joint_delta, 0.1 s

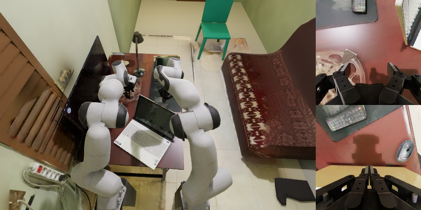R joints 26 31 -14 -87 22 99 -11, 587 -50 211, -33 18 -93, -47 -88 0, 2. L joints -17 33 19 -94 -23 122 66, 678 220 152, -3 -15 -99, -99 16 0, 70. Camera -135 -46 1211, 56 3 -83, 5 -100 -1

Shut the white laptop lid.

R515473504442506539522499 L500500500500500500500499
